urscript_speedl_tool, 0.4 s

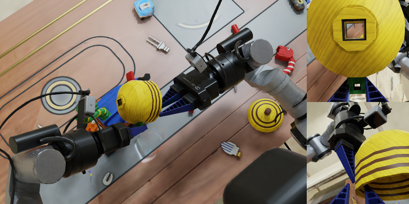R 15 963 326, -82 -18 -54, -55 47 69, 21. L -30 977 285, 70 53 48, 60 -80 0, 22. Camera 1201, 0 94 34, 100 0 0

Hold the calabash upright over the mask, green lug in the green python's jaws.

speedl(in_tool([0.000, 0.000, 0.019, 0.00, 0.00, 0.00]), a=5) # right
rq_move(213) # right
speedl(in_tool([0.000, 0.000, 0.000, 0.00, 0.00, 0.00]), a=5) # left
rq_move(255) # left
